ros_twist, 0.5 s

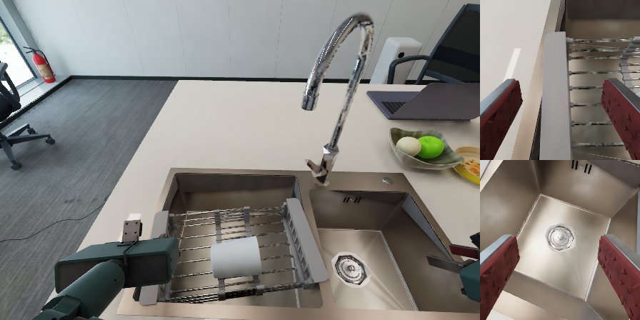R 616 -373 122, 61 22 -76, 34 -94 1, 48. L 658 189 100, 71 8 -70, 11 -99 -1, 50. Base. Camera 426 1 528, 74 0 -67, 0 -100 0

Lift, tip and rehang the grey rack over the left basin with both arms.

right_twist: {linear: {x: 0.000, y: 0.000, z: 0.000}, angular: {x: 0.00, y: 0.00, z: 0.00}}
right_gripper: {position: 0.048}
left_twist: {linear: {x: 0.000, y: 0.000, z: 0.000}, angular: {x: 0.00, y: 0.00, z: 0.00}}
left_gripper: {position: 0.048}
cmd_vel: {linear: {x: 0.014, y: 0.007}, angular: {z: 0.000}}
